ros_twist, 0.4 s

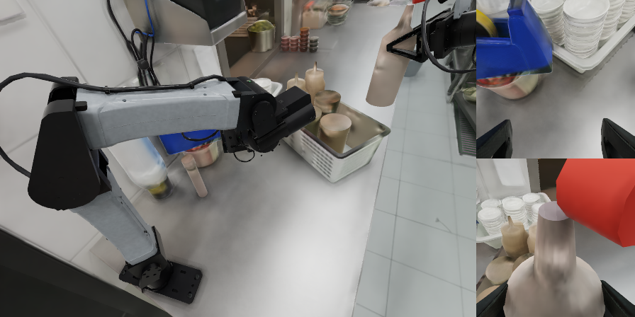R 513 -156 326, 52 79 -34, 83 -55 0, 64. L 320 177 195, 66 50 -57, 53 -84 -12, 66. Camera -80 4 549, 63 31 -71, 29 -95 -15

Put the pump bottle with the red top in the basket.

right_twist: {linear: {x: -0.085, y: 0.023, z: -0.004}, angular: {x: 0.01, y: 0.10, z: 0.02}}
right_gripper: {position: 0.024}
left_twist: {linear: {x: -0.087, y: 0.073, z: 0.015}, angular: {x: -0.12, y: -0.06, z: -0.03}}
left_gripper: {position: 0.066}
